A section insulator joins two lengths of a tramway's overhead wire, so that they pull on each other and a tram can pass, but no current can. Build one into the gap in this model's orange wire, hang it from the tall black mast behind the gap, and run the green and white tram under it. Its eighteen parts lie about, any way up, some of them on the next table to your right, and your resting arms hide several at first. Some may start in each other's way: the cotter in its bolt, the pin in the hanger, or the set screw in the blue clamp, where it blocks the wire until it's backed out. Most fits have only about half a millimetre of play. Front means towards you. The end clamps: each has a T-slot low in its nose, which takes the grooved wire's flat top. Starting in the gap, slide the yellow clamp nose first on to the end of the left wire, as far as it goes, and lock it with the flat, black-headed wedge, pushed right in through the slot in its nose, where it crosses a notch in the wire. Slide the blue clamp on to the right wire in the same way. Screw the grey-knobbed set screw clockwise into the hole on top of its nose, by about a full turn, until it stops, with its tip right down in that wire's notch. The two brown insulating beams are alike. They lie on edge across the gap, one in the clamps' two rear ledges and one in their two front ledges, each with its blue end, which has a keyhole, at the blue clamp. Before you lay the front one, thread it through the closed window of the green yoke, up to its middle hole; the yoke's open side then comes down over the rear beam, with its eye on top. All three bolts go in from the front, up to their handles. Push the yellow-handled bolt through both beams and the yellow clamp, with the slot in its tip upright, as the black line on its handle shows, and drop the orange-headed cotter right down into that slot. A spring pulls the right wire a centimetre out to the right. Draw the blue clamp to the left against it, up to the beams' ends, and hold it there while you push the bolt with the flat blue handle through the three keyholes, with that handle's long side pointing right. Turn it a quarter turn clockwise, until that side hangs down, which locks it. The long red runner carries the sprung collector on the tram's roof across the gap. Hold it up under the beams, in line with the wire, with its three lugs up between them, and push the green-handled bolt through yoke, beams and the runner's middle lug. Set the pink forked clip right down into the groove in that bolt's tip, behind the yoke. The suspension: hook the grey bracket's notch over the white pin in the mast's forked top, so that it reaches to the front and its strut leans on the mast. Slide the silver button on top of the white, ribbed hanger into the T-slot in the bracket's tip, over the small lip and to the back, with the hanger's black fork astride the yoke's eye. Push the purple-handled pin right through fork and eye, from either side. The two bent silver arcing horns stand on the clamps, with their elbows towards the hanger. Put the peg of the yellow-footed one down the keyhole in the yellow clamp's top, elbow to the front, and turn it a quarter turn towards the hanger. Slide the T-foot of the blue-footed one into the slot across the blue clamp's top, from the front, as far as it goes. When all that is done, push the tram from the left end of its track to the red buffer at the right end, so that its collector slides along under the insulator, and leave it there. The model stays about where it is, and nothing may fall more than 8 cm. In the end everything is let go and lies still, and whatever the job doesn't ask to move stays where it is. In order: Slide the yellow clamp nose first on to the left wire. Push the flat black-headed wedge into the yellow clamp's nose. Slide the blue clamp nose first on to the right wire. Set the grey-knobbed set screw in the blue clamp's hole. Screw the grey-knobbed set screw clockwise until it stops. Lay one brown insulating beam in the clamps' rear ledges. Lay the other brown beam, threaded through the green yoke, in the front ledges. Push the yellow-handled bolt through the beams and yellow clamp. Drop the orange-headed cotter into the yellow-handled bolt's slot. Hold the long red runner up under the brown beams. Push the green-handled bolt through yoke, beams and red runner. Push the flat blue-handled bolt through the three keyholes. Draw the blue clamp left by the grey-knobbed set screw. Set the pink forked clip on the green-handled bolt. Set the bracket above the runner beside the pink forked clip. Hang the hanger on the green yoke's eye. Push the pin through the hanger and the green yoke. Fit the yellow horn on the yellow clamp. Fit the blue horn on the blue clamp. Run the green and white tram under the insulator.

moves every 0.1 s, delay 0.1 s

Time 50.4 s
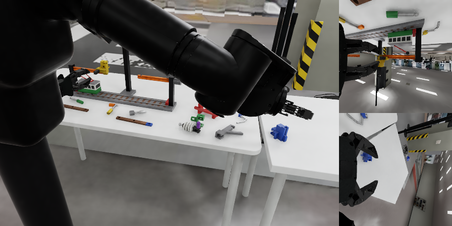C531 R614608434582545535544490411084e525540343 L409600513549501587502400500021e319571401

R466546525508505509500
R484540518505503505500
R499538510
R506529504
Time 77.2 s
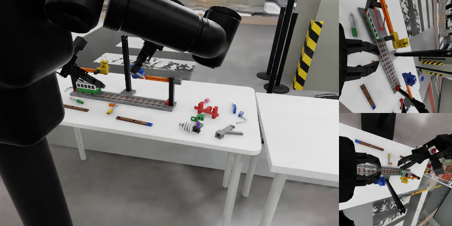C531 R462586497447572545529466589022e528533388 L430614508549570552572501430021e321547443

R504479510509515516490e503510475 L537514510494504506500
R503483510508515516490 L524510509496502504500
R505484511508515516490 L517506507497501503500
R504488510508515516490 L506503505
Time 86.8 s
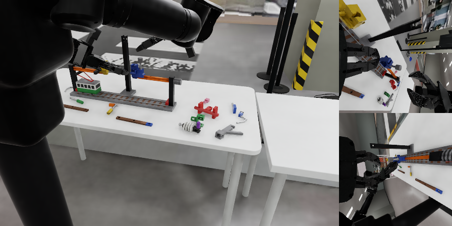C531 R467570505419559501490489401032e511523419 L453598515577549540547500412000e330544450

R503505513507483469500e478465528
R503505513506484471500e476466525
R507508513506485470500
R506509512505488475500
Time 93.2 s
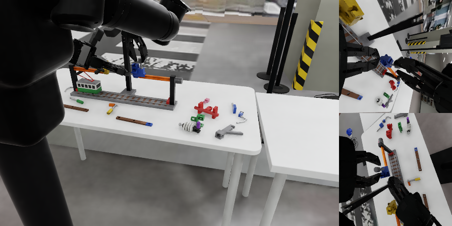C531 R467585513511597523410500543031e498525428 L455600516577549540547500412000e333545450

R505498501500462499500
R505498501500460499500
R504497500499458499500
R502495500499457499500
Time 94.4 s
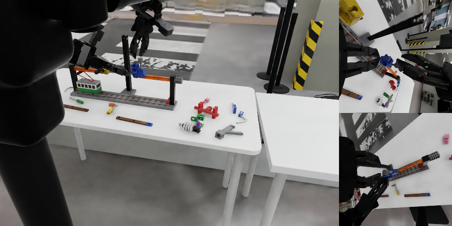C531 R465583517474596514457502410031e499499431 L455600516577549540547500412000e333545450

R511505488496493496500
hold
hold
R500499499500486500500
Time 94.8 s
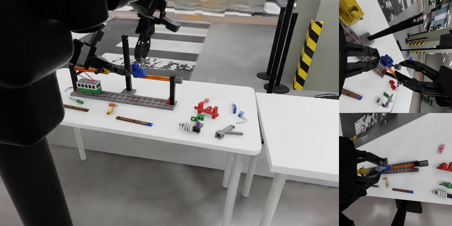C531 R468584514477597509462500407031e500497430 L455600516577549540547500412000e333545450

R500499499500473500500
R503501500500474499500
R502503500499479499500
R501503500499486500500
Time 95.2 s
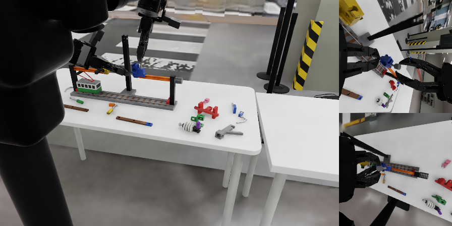C531 R468584513476597500498500400031e499499431 L455600516577549540547500412000e333545450

R502502500500491500500
R502502500500495500500
hold
hold
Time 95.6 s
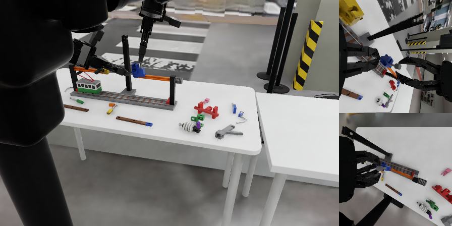C531 R468584514475597498507500400031e497501432 L455600516577549540547500412000e333545450

hold
hold
R499500499500500500483
R499500499500500500483
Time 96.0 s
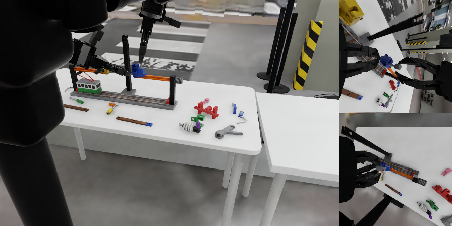C531 R468584513475597498507500400028e497501432 L455600516577549540547500412000e333545450

R500500500500500500487
R501500499499500500493
R501500499499500500493
R501500499500500500493
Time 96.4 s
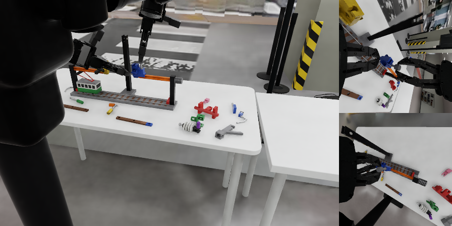C531 R468584514475597498507500400022e497501432 L455600516577549540547500412000e333545450

R501500499500506500490
R500500499500511500490
R500500499500518499504
R501500499500524499500
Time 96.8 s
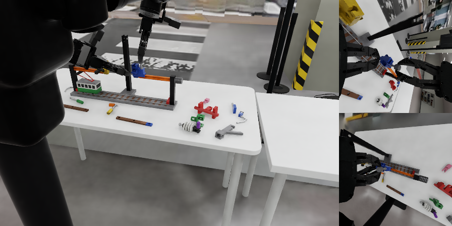C531 R468584514475597503490500400022e499499431 L455600516577549540547500412000e333545450

R501500499500527500490
R500500499500530500490
R500500499500531500504
R500500498500531500500
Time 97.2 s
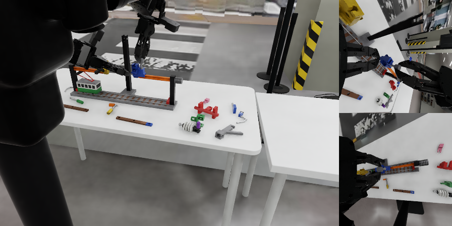C531 R468584514479597514449501414022e500498430 L455600516577549540547500412000e333545450

R499501497499531500490
R499501497499531500490
R499501498499532501504
R499501498499532501500
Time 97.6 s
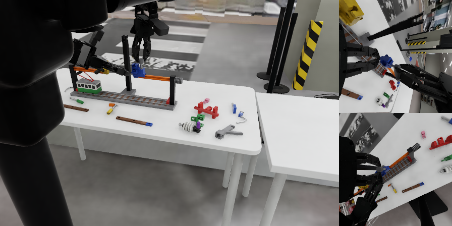C531 R469584515489597523416503446022e498502432 L455600516577549540547500412000e333545450

R499501497499532502490
R499501497500533502490
R499501497499537502504
R500501497499541502500e513522491
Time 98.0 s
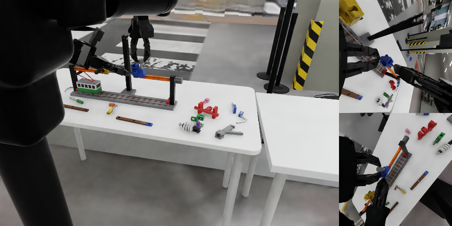C531 R469584515497596527402503478022e497511432 L455600516577549540547500412000e333545450

R501502496499546502500e517523487
R503502493497547501490e516524487
R501503491497542500490e510522490
R498502493498532500504
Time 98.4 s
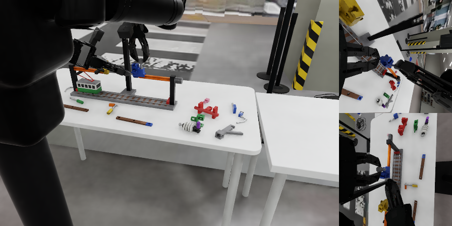C531 R469585515511596525407501536022e500519429 L455600516577549540547500412000e333545450

R499502496499524500500
R499501497499520500500
R499501497499515500500
R499501497499510500500
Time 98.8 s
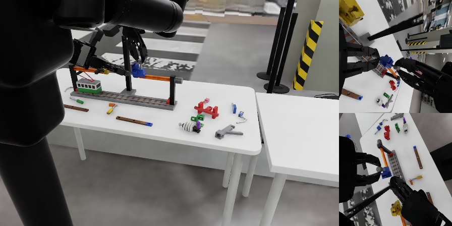C531 R469585514517596520422500563022e500523428 L455600516577549540547500412000e333545450

R499501497499505500514e501495501
R499501497499501499511e502494501
R501501499500500499507
hold
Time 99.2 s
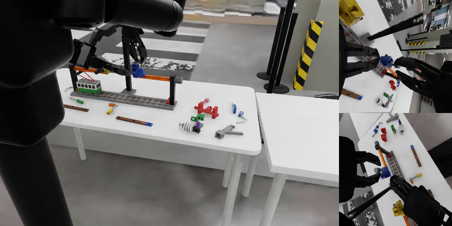C531 R468585514518597519425501566031e500522428 L455600516577549540547500412000e333545450

hold
hold
hold
R501500500500495499500
R501500500500490499500
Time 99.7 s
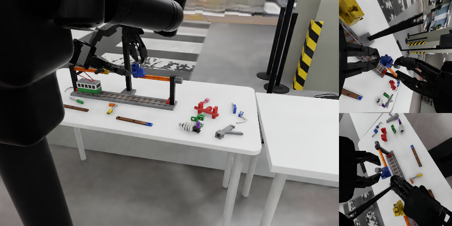C531 R468585513518596520423501564031e501522428 L455600516577549540547500412000e333545450

R501499500500482500500
R502499500499477500500
R503498501499470500500
R502498501500465500500
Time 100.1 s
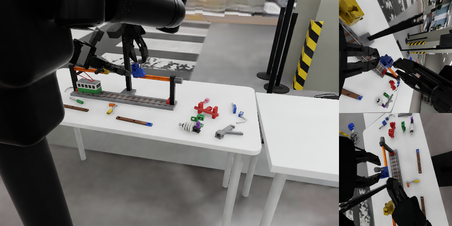C531 R468586513509597524406501533031e501518429 L455600516577549540547500412000e333545450

R504498501500462500500
R503498500499460500500
R503496500499462499500
R501496499499460499500e495465504
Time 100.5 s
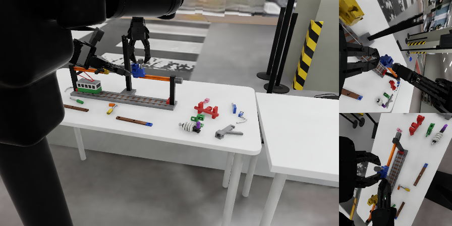C531 R468586514496596526402501481031e498509431 L455600516577549540547500412000e333545450

R500496497498459499500e501465500
R503497495498457498500e504466497
R503497494497460498500e505472496
R504498491497463497500e506478496
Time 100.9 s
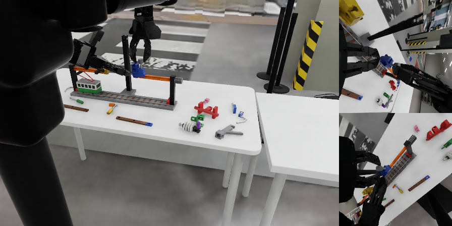C531 R467585516485596524417500445031e498501432 L455600516577549540547500412000e333545450

R506500491497473497500e505485496
R506501493498485498500
R503500498499495499500
hold
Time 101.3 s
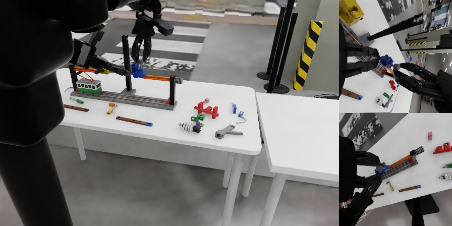C531 R468585514482597517434501425031e499497431 L455600516577549540547500412000e333545450

hold
hold
hold
R500500500501504500500
R500500501501508500500
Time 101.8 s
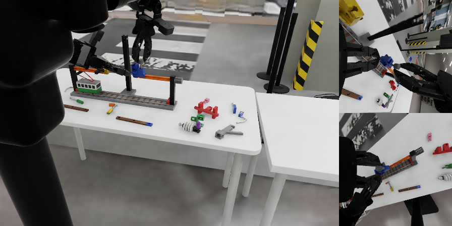C531 R469585514483597518432502427031e499497431 L455600516577549540547500412000e333545450

R499501501500510501500
R499501502501512501500
R499501502501513501500
R499500502501512501500
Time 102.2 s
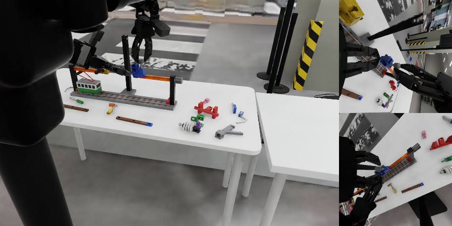C531 R469585514486597521421502439031e499498431 L455600516577549540547500412000e333545450

R500500502501510501500
R498501501500508501500
R499501501500504500483
R498501500500501500483
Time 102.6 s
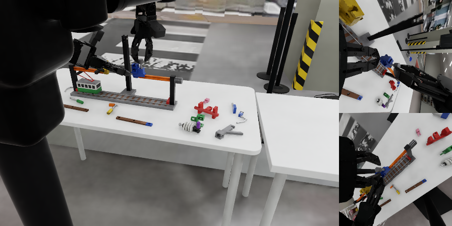C531 R469585515488596523414502448028e498500432 L455600516577549540547500412000e333545450

R499500500500500500487
R499501499500500501494
R499501500500500501494
R499501500500500500494
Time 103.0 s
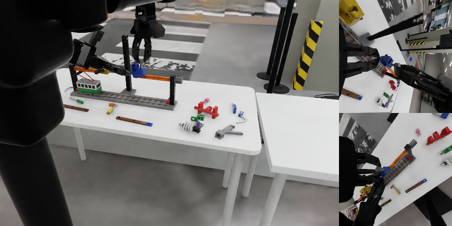C531 R469585515488596524414502449022e498501432 L455600516577549540547500412000e333545450

R499501500500505500504
R499501499500510500500
R499501499500515501500
R499501500500517501500e498504501
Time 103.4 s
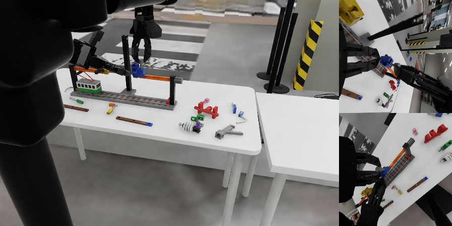C531 R469585515492596526408503460022e498503432 L455600516577549540547500412000e333545450

R500501500500518502500e500503500
R501501500500518501500
R500501500500518501500
R500501500500518501500
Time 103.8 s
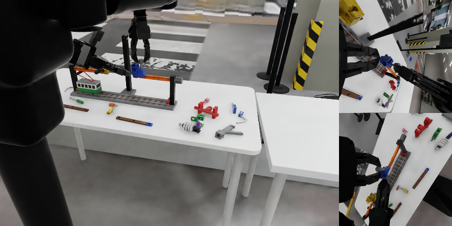C531 R469585515498596527401502486022e498506431 L455600516577549540547500412000e333545450

R500501500500518501500
R500501500500517501500
R500501500500517500500
R500501500500518500500
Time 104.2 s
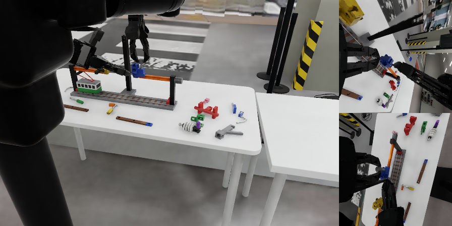C531 R469585515505596527401501513022e501511430 L455600516577549540547500412000e333545450

R500501499500518501500
R500501499501518501500
R500501499501517500500
R500500499500516500500
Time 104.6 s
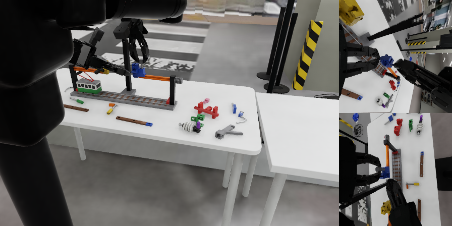C531 R469585515511596525408501538022e502514428 L455600516577549540547500412000e333545450

R500500499500513501500
R500501499500510500500
R500501499500505500500
R500500500
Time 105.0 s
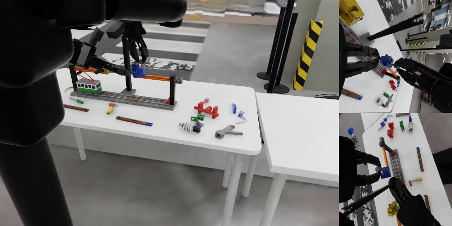C531 R469585515515596524414500551022e503516428 L455600516577549540547500412000e333545450

hold
hold
R501500500500505500500
R501500500500510500500
R500501499500513500500
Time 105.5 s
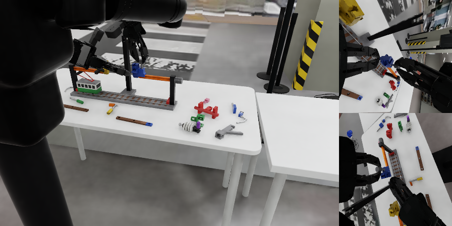C531 R469585515516596522418500557022e502517428 L455600516577549540547500412000e333545450

R500501499500514500500
R500501499500514500500
R500501500500515499500
R500501500500515499500e493496505
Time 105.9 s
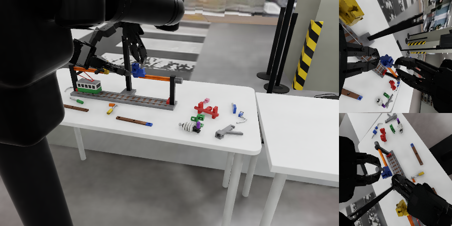C531 R469585515521596519432500573022e500519429 L455600516577549540547500412000e333545450

R500501500500514500500e493494505
R501500500500511499500
R501500500500509499500
R501500500500505500490
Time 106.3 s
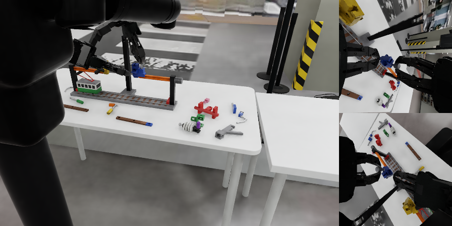C531 R469586515524596515446500584022e498518430 L455600516577549540547500412000e333545450

hold
R501500500500501500504
hold
R501500500500501500514 L494496497
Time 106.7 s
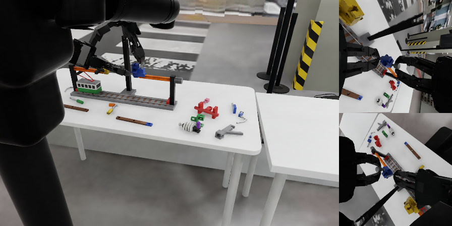C531 R469586515524596515447500585022e497518431 L455600516577549540547500412000e331545450

R501500500500500500512 L488492493
R499495499500500500509 L485491493
R498489498 L487491493
R497486499e502483502 L492494496
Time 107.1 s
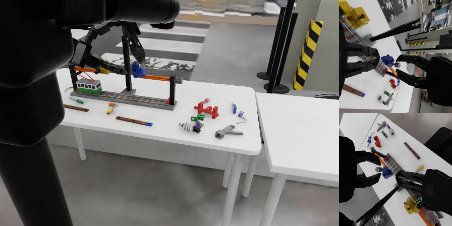C531 R468584514524596514447501585032e497517431 L450596513577549540546500411000e327544449

R497487500e502481502 L497498499
R500488501
R499492499
R500495499
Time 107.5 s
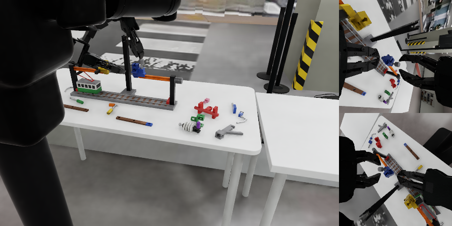C531 R467580514524596514447500585032e498512431 L450596513577549540546500411000e326543449

R500494499
R499492499e501485501
R498492500e500482502
R502494501
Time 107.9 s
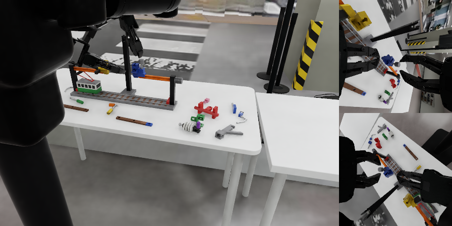C531 R467578514523596514447500585032e498510431 L450596513577549540547500411000e326543449

R500498500
hold
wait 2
R499503491499502505500
R498507482498504509500
